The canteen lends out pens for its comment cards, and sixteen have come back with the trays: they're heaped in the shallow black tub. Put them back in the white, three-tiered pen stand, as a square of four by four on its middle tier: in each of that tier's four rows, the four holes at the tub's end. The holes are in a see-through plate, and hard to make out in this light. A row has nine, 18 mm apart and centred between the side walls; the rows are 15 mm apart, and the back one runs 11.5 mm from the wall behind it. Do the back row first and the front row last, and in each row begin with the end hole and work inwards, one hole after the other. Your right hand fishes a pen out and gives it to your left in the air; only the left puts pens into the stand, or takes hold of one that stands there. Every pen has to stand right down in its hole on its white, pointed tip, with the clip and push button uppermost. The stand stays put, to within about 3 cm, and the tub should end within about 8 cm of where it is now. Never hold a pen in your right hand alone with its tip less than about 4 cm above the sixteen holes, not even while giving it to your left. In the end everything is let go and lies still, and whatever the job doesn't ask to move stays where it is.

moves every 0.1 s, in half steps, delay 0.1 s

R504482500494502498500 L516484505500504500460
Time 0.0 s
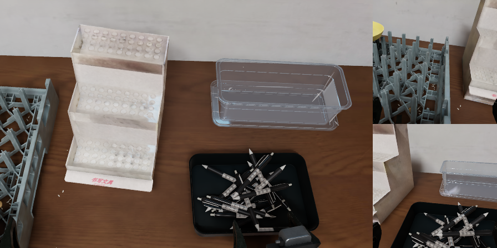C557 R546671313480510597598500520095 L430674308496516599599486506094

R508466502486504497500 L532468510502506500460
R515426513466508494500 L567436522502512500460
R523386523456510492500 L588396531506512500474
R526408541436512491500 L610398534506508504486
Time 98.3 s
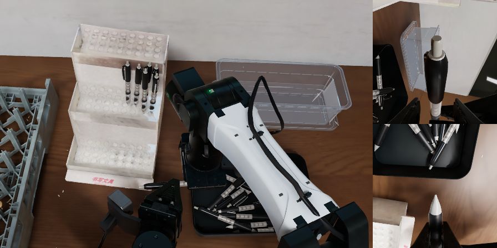C557 R519679331501600498512498401009 L509678330531517593495402519028

L504502502
hold
L502500502502500502472
L502500502502500502472
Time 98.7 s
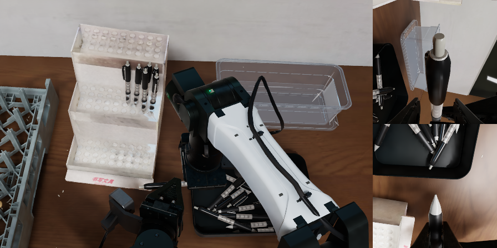C557 R519679331501600498512498401009 L510678330532517593495402520009

L500498502502500502492
L500500502502498502492
L500498502502498502492
hold
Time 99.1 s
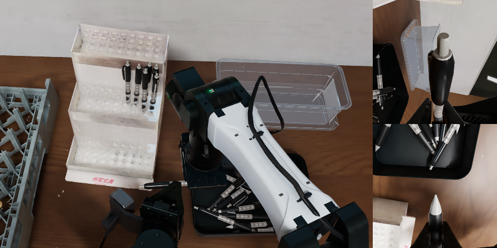C557 R519679331501600498512498401009 L510678330532517593495402519009

hold
R498502498500500502515
R498502498500500502515
R498502498500500502512
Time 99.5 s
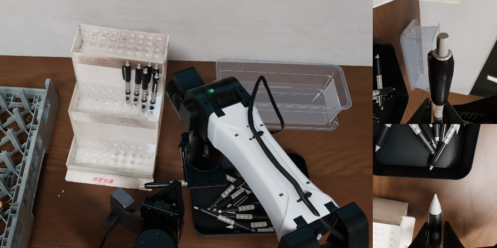C557 R519679331501600498512498401017 L510678330532516593496402519009

L496504498
L496506498
L496506498
R504486496504500500500 L496506498
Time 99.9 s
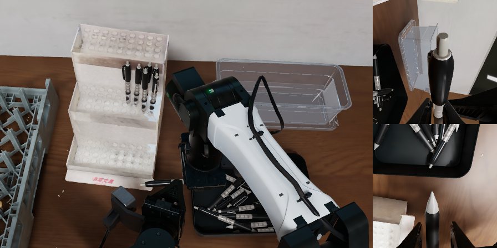C557 R519679331500600498512498401023 L510677331532516593496402518009

R504470494510498503500 L498506498
R522456493520478505500 L486506493
R538444492532458506500 L474504491
R573466492536420498510 L450494495501506516492
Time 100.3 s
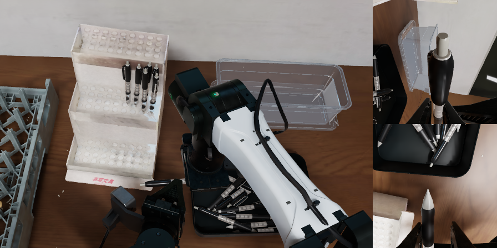C557 R520675330497600505521506402023 L510678330532516593497402518009

R600492493539390486510 L428478504506510530492
R620520494538368468505 L423440524519524561492
R625534493539354454500 L434426535527538588492
R621534492537350442500 L448422537534550610492
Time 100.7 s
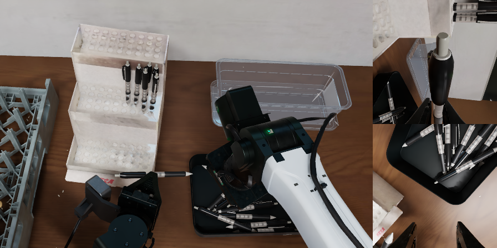C557 R533675329492597523562523425032 L496675334528522593517403518009

R619530492537350436500 L464416538542560620492
R597522493529374439500 L476400543549570623492
R576518494523396447500 L476392543555576623492
R544510496514430465500 L478392543560578621492
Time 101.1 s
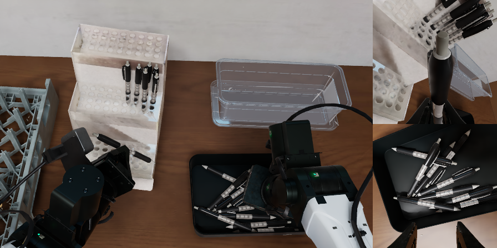C557 R551681328496592539599509489032 L483667345534534588576435495009

R522502499505458478500 L478394543564580620492
R510498501503480490500 L489398553559572599492
R508496502504492496500 L496408568552564581492
R508496502 L524446577535548554492
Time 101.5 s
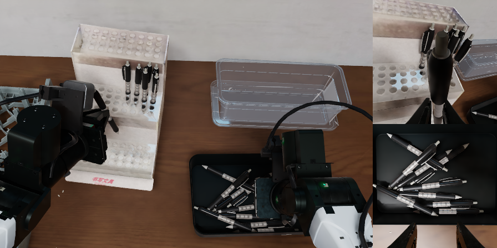C557 R553682327497592540600500506032 L476654354543535583590480462009

R508496502 L540476578522534533492
R504496502 L556500567511522517492
L561510557508514506492
L556506539506510502492
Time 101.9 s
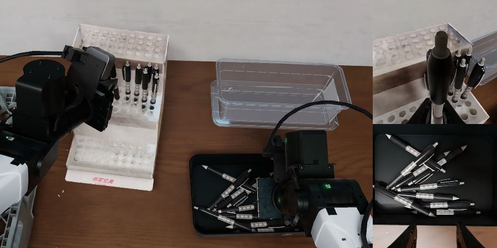C557 R554681327497591541600500507032 L480653369548536580586500449009

L547496529506508500492
L527484517508506500492
L516476509508504498492
L512476503508504498492
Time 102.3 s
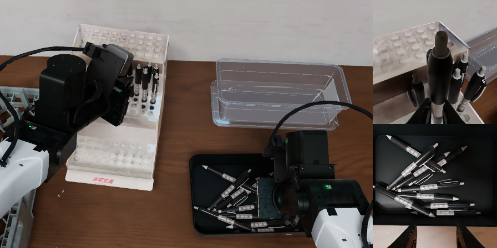C557 R554681327497591541600500507032 L486656373550537579584501446009

L512476503506504498492
L512478501506504498492
L512480501506504498492
L510486501
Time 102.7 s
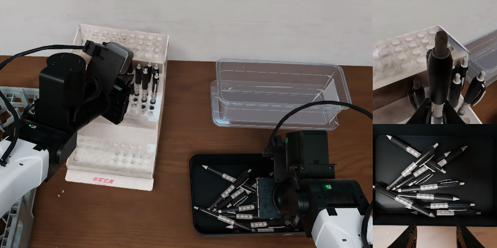C557 R554681327497591541600500507032 L486655374550535579584501446009

L508490500
L504492500
L502498498
L502500498
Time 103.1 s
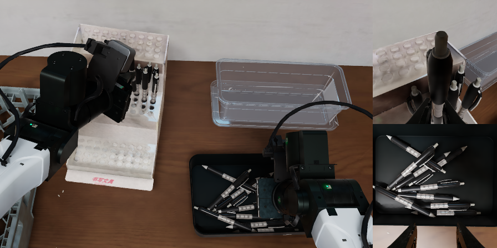C557 R554681327497591541600500507032 L487654374551534579584502446009

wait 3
R496510500494486496500 L502508498498500500492
R494518502488474491500 L502514500496502502492
R484538501477444483500 L504530502492502502492
R476556503467418476500 L504544504488502503492
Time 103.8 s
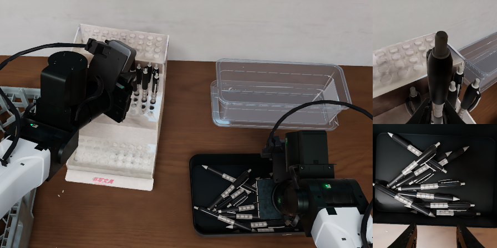C557 R554683327496592538599499513032 L487654374551534579584502445009

R467562512463394476500 L504560506486500503492
R461562516463378478500 L504564508486500503492
R457564516467370486500 L504564508486500503492
R459564512468370494500 L502562508486500503492
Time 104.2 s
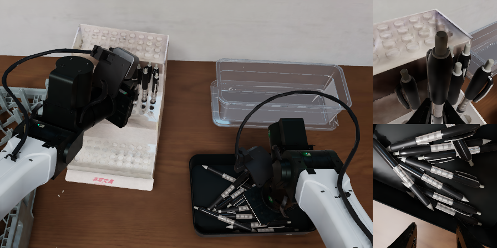C557 R550696326494599510578498563032 L488664375550541576583500445009

R467552510476394499500 L502546504490500503492
R471540510482414503500 L502530502492500502492
R477520509490444503500 L500514500
R483510509496464504500 L500508500
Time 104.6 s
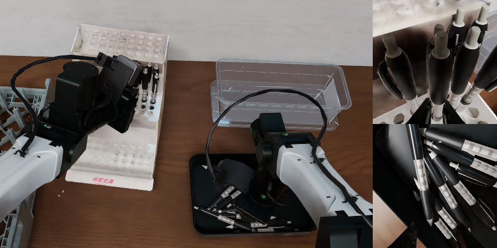C557 R548703327493600496547507588032 L488669376550545574583499445009

R486504507498478504500 L500508500
R486502507498486502500 L500506500
R486502507496490502500 L500508500
R486502507496490502500 L500508500
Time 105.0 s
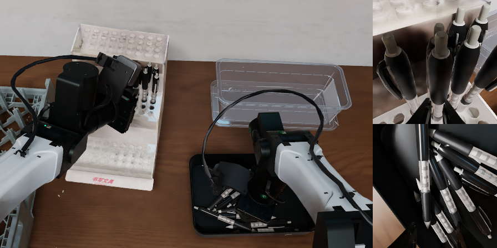C557 R547703328493600495539507592032 L488669376550545574583499445009

R490504505498492502500 L500506500
R494504500
hold
hold
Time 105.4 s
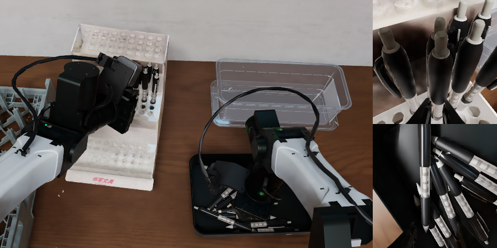C557 R546704328492600494536508593032 L488670376550546574583499445009

hold
hold
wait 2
R500508498496502500490 L500500500500500500514
R500518494492502500490 L500500500500500500506
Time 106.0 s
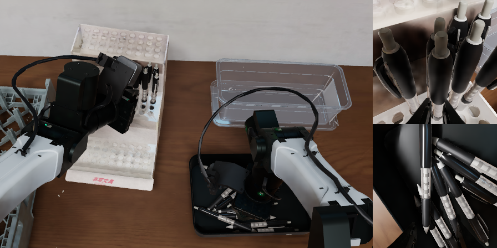C557 R546704328492599494535509593028 L488670376550546574583499445011

R503536488486502497495
R503548482480502497500
R503548480480502497500 L494500494
R503542482484502497500 L491498487
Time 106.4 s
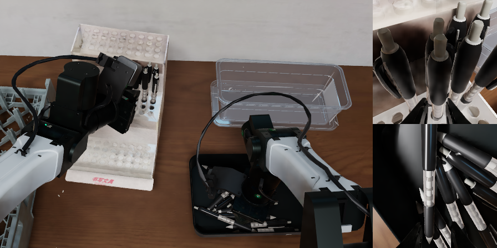C557 R546711326493598484535518592023 L488670376550546574583498445015

R503526488490502497500 L474488461
R503518490492502498500 L457478436
R502510494 L447462399499494490513
R502506496 L440444383497486480513
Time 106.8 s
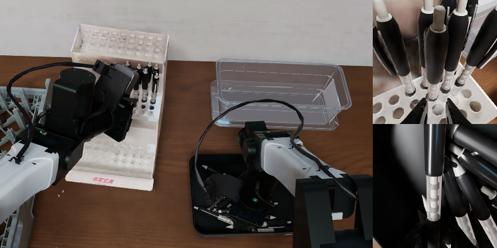C557 R546715324494597479535522591023 L485670367550547572583497444021

L463460370487466451507
L489482363474448426500
L514522359459434402500
L528542359450426383500
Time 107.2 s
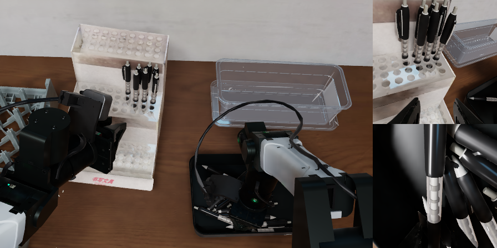C557 R546715324494597478535522591023 L485663345551537578585468459028

L527552373447420371500
L522554385447418365500
R502500498500500500476 L528560417449418363500
R502500498500500500476 L533564444453420365500
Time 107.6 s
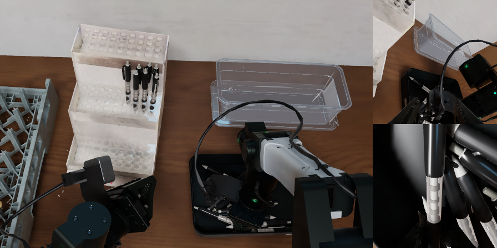C557 R546715324494597478536522591016 L499667324550525583559420489028

R502500498500500500491 L517568473460432392500
R502500498500500500491 L497566486468442418500
R502492502504500500491 L474532501483456447500
R500482506508500500491 L470512504492468470500
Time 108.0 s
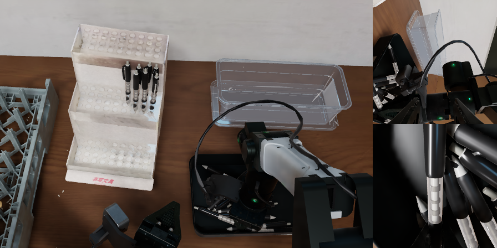C557 R546715324494597478536522591009 L509678317537520591509402518028

R501452514514500501491 L470496506497478484500
R501422522520500501491 L478494503501486490500
R486386529524492501491 L482494501500490494500
R472366541528484502491 L484496501500492496500
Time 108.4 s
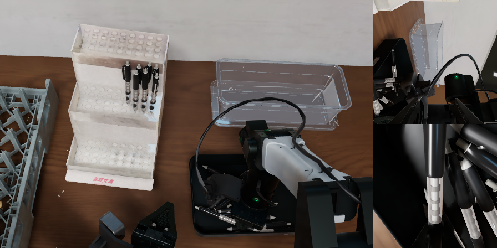C557 R546710324494598479536522591009 L507678318532519593501402519028

R436368537530464500491 L488496499
R412376531530448500491 L490498499
R393390524526438497491 L494498498
R391400524526438495491 L494498498
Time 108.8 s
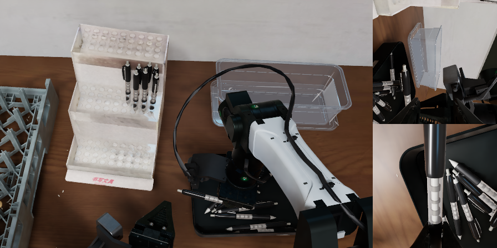C557 R532689328497599488513512598009 L505677318530518594499402519028

R413426521522450495491 L496498498
R439456519516460495491 L496502498
R475486513508478494491 L498506498
R495498510504488494491 L498508498
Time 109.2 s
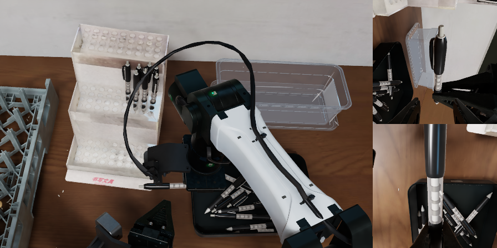C557 R518679330498600497492503600009 L505676318530517594498402519028

R506498508504494496491 L498506498
R504496508504494496491 L498506498
R504496508504496496491
R504496508
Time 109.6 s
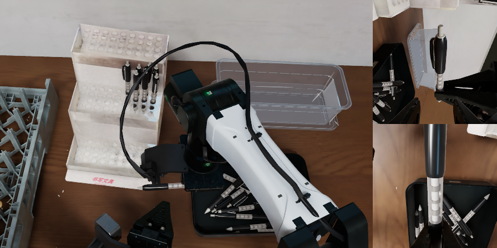C557 R518679331500600498489502599009 L505677318529518594499402519028

R502498504
hold
hold
hold
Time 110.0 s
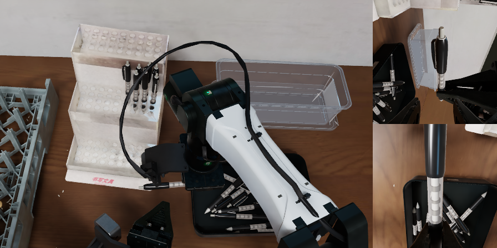C557 R519679331501600499488501599009 L505677318529518594499402519028

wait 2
L512500529500502496500
L525500559500502492500
L527500554500502492500
L524496535500502494500
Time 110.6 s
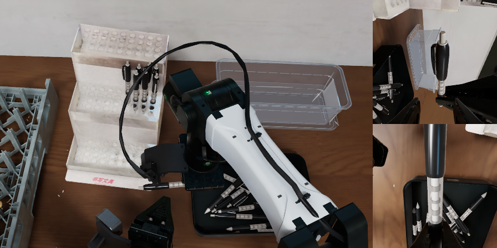C557 R518679331501600499488501599009 L506678323529518594497402520028

L519492515502504496500
L513490515
L511492515
L509494517
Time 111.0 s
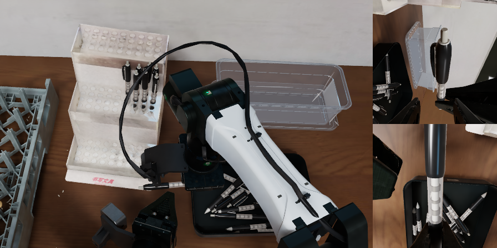C557 R518679331501600499488501599009 L507678323531517593496402519028

L507494512
L506496508
L507500514
L509502525
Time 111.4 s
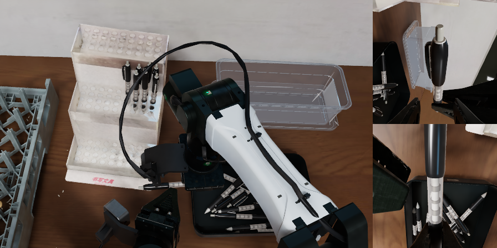C557 R518679331501600499488501599009 L508677325531516594495402519028

L508504528
L509504526
L507502514
L506502506
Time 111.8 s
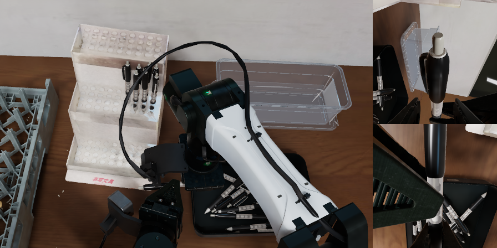C557 R518679331501600499488501599009 L509678330531517594495402519028

hold
hold
L500500500500500500472
L500500500500500500472
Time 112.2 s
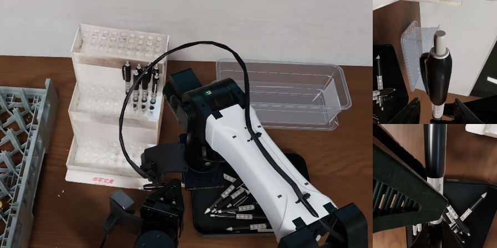C557 R518679331501600499488501599009 L510678330531517593496402519009

L500498500500500500492
L500498500500500500492
L500498500500500500492
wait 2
R500500500500500500515
R500500500498500500515
R500500500500500500512
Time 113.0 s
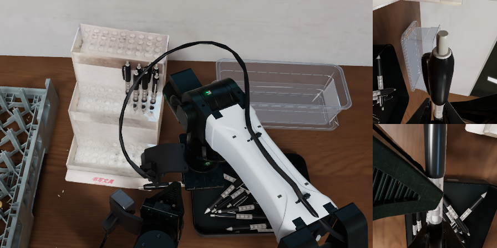C557 R518679331501600499488501599017 L510678330531517593496402519009

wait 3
R502488500504500502500
R502474498508500504500
R514458495516514509500 L488498497
R524442493523528513500 L476498495
R553452489529562518510 L450488497505504516492
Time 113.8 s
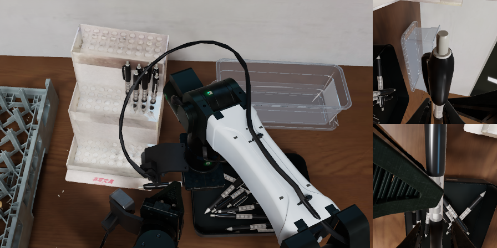C557 R519677331500600502490498599023 L510678330531517594496402519009

R577474486527590519510 L426480500508510532492
R599506483519616523505 L415462517517520565492
R603522484516630529500 L420450530523532591492
R605528482514638535500 L436442537532546612492
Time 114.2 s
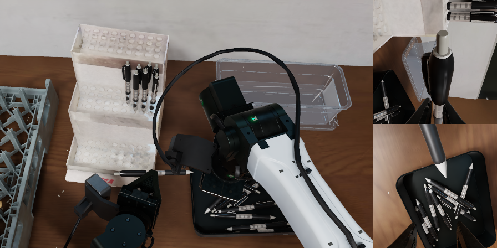C557 R531675330493597522541483590033 L494672335529521593521403515009

R603526480514640539500 L450436537538556622492
R599526479516634541500 L466426540545566627492
R593526481516628543500 L470414540553572627492
R573520480512602537500 L470412542557576623492
